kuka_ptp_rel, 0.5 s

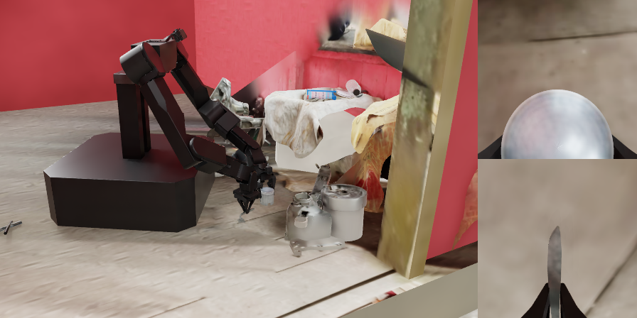R joints -31 11 67 -52 -30 13 60, 376 -72 21, 0 -1 -100, 84 -54 0, 8. L joints 30 -13 -53 42 17 -30 -14, 454 63 41, 32 -54 -78, -86 -51 0, 62. Camera 531 -1765 877, -10 93 -34, 99 11 0

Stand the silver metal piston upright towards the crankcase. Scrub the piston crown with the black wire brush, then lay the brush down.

R: PTP_REL {A1 -3.05, A2 6.43, A3 3.06, A4 -12.95, A5 0.15, A6 9.76, A7 4.21}
R: GRIP(0.0)
L: PTP_REL {A1 -0.41, A2 -0.25, A3 0.64, A4 3.24, A5 0.98, A6 0.52, A7 -3.20}
L: GRIP(39.8)
